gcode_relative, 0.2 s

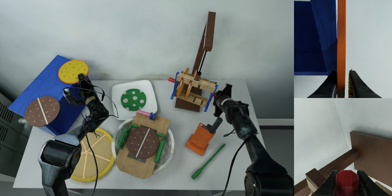R 458 -311 189, 74 -4 -68, -64 29 -71, 17. L 534 302 231, 88 48 0, 0 0 100, 9. Camera -2 -11 944, 51 2 -86, 0 -100 -2

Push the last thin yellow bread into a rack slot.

T1 G91 G1 X0.0 Y0.0 Z0.0 A0.0 B0.0 C0.0 S0.0
T2 G91 G1 X0.1 Y-0.1 Z-0.4 A0.1 B-0.5 C0.0 S0.0
